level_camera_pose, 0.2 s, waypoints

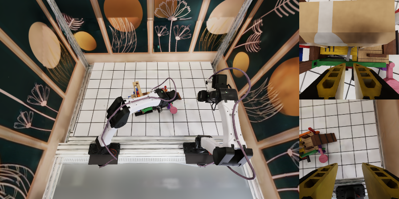R 324 714 431, 4 88 48, 100 0 -9, 52. L 32 852 466, -17 88 45, 96 4 29, 14. Camera 951, -1 86 51, 100 1 0
R581678358504588548600500491052 L508713366483588545596504529014

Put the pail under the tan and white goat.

L509702356484587546596502529014
